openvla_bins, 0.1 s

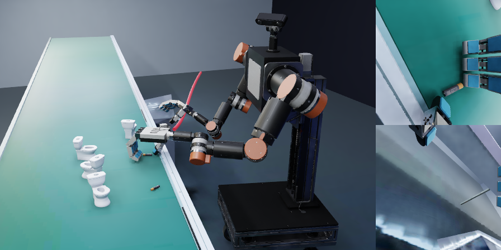R -114 -41 2796, -67 74 3, 28 29 -92, 141, tips -102 -34 149, -164 -200 127, -135 -219 125, -105 -237 123. L -187 134 2041, -8 93 37, -94 5 -33, 43, tips -101 63 137, -102 121 138, -74 133 135, -46 147 129. Base. Head 46 40. Camera 840, 0 -94 -34

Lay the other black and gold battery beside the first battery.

128 128 128 128 128 128 254 128 128 128 128 128 128 128 128 128 128 128 128 128 129 127 128 127 129 49 129 128 128 129 127 127 132 121 124 131 122 124 128 128 128 128 128
